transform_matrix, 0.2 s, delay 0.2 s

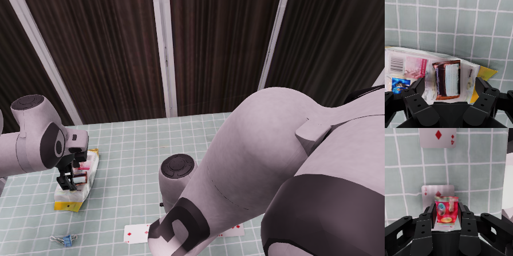R 288 -19 38, -3 -1 -100, -100 -5 3, 32. L 463 331 75, -1 2 -100, -99 -13 1, 78. Camera 9 -36 809, 66 -2 -75, -4 -100 -1
right matrix: 0.053 -0.998 -0.034 0.288 -0.999 -0.053 -0.012 -0.019 0.010 0.034 -0.999 0.038; gripper: 0.032
left matrix: 0.133 -0.991 -0.007 0.463 -0.991 -0.133 0.017 0.331 -0.018 0.005 -1.000 0.075; gripper: 0.078

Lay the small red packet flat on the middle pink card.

right matrix: 0.048 -0.999 -0.001 0.300 -0.999 -0.048 0.016 -0.007 -0.016 0.000 -1.000 0.027; gripper: 0.016
left matrix: 0.126 -0.992 -0.006 0.462 -0.992 -0.126 -0.007 0.332 0.006 0.007 -1.000 0.062
